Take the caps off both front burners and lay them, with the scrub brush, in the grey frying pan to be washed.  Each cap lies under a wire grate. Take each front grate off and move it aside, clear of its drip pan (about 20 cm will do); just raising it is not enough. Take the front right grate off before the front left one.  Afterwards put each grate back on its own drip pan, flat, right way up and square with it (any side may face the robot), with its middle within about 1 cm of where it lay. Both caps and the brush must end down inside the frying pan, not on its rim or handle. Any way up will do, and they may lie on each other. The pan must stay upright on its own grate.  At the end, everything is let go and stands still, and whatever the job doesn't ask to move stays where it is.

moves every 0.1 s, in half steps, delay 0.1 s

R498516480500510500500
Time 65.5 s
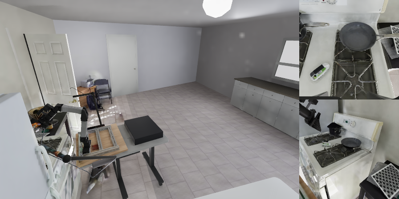C522 R240702561428567482477501597073

R495534461500520500500
R496562435501536497500
R501594427501550490500
R495608426503562489500
R486616429504570491500
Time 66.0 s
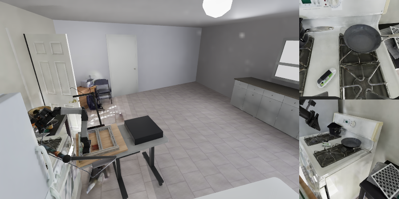C522 R239707545423564492491502600073

R481620430505574492500
R482614431505574497500
R484602430504572500500
R478582420499570510500
R475570415495568515500
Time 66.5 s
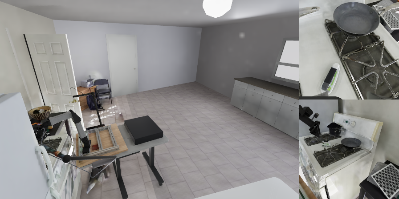C522 R239728530431569522525493597073

R475572412493566516500
R476564426493556516500
R480558435491546517500
R485536460492530514500
R489522478494518513500
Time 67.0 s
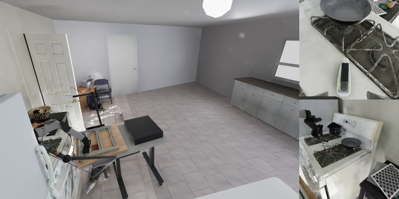C522 R235739515440566545557496582073

R495514491498510508500
R501516497504506502500
R503518498
R502520496506500499500
R504524495505500497500
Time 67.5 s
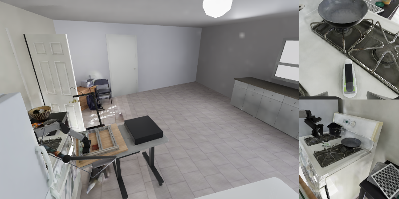C522 R234739514439565546561500579073

R505518497505498497500
R503512501
R502506503
R502506503
R502506503
R502504503
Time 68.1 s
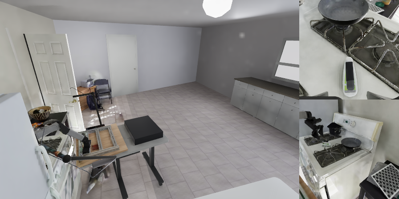C522 R235741514440564547561498580073

R501504502
hold
hold
hold
hold
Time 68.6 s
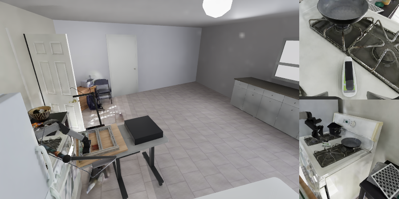C522 R235741514440564547561498580073

R488516514499496498490
R473534528499492498490
R471538545502490496488
R467516557502492496491
R465494551499496498489
R470486539497496499495
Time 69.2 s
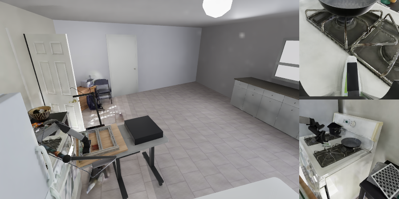C522 R229755518438564546557496582049

R484480524
R495476515
R498468508493498500500
R496466505492500502500
R496466505492500502500
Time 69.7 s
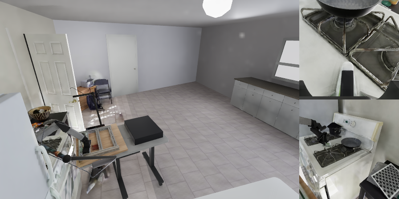C522 R227757521439564546555493583045

R496466505490502503500
R496468505492502502500
R498478504
R498492501
hold
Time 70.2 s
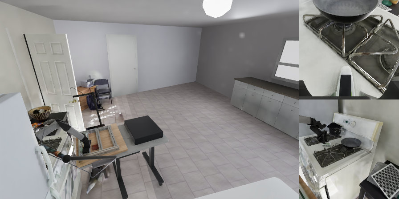C522 R226753522438565544556497583045

hold
R498498497
R496498498
R495498496
R496500498
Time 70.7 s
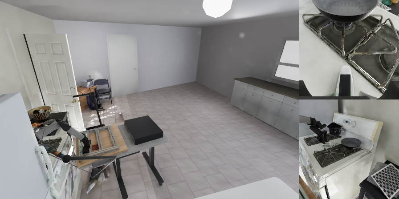C522 R227752522438565544556497583045

hold
R500506500
R500506500
R500506500
R500506500
R500506500
R500506500
R500506500
R500506500
R500506500
R500506500501500502460
R500506500500500500460
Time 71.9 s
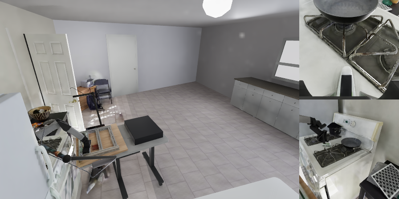C522 R226752521438565543556498583037

R501506502500500500471
R501506502500500500486
R501506502502500499487
R501506502502500499487
R501506502
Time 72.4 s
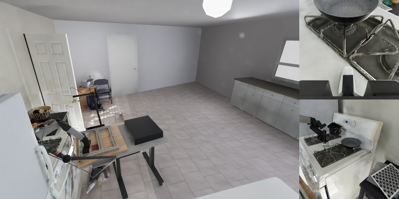C522 R226752521438565543556498583014

R502478503
R502452503
R491416505501494502490
R474386504493486509490
R458370523496472509490
R451358546499458510490
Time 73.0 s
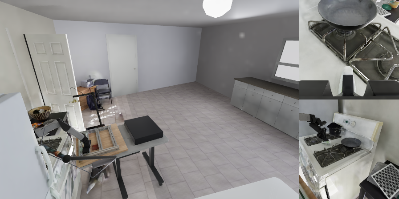C522 R224744522437565542552495585014

R443352557498446513490
R453362570502440511490
R466406572512434504490
R468446563514430501490
R466476556517428497490
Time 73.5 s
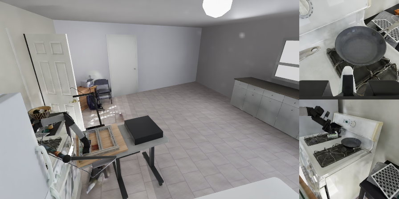C522 R209723534422559520529505596014

R460482550513426499490
R440476543509428507490
R419468537505430513490
R398472517503446517490
R375484498502460515490
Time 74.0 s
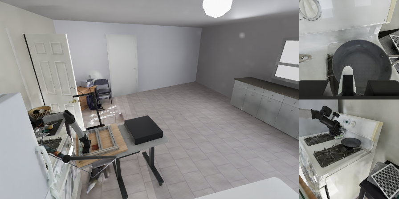C522 R191723549417556493492500600014

R371498484499472514490
R375500482499480514490
R411510484498484508490
R444518492499490503490
R475524497501494497490
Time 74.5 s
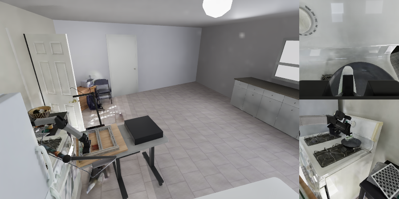C522 R168731548417554485482500598014

R484526496501494497490
R490524495501496497490
R490524495502496496490
R491510496
R492494498
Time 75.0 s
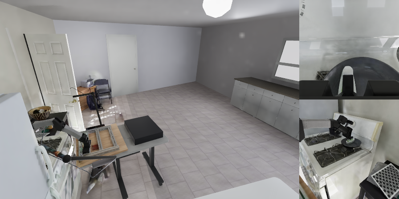C522 R166740547420558485481500598014

R496492498
R496494498
R496494498
R496494498
R496494498
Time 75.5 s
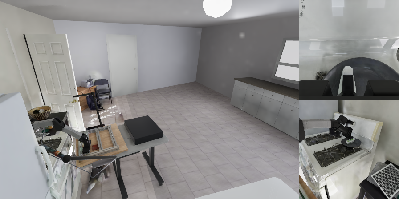C522 R166739548420558485481499598014

R498494497
R498494497
R498496497
R499496498
R501496497
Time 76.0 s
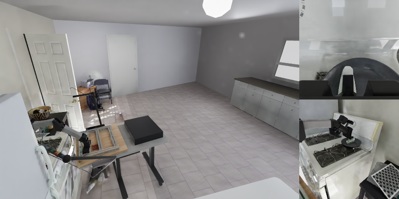C522 R166739548420558484480499598014

R501496497
R501496497
R501496497
R501496497
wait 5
R500498500498500501528
R500498500498500501528
R502498499498500501525
R505504504
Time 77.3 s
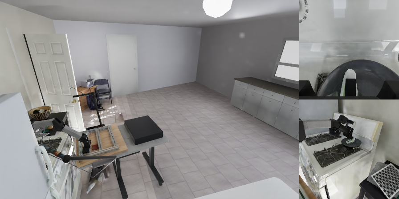C522 R165738547419556482478500598043

R505504504
R505504504
R505504504
R519480508502502499513
R532454511500502500513
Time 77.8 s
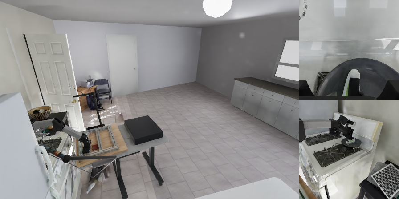C522 R166741547421558483478500598048

R553424515500500500522
R569396517501498502514
R588410526505490497511
R604442533511482487500
R614490539515476475500
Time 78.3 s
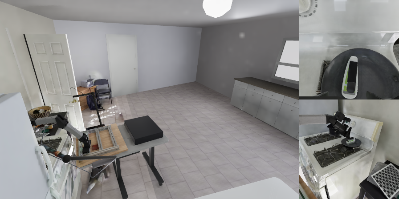C522 R182731550426565482476499597073

R612522543518472468500
R611536541520468467500
R610534536518466468500
R610522536517466471500
R610516536517466474500
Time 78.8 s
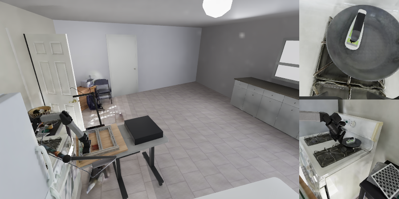C522 R205739558449584480461498592073

R602516537513470483500
R596522536510476489500
R576520529506482494500
R556514523503488501500
R526500512500492504500
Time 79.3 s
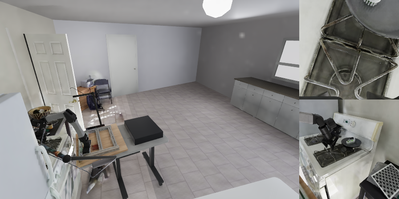C522 R226747565465592481447498585073

R512492509500496504500
R500488504500496504500
R498488504
R498488504
R499488503
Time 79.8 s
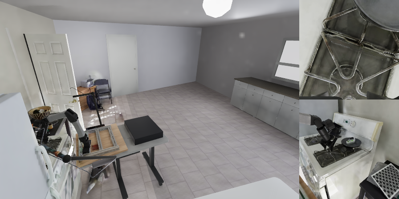C522 R228747565465592480446498584073

R499488503
R499490503
R498494501
hold
hold
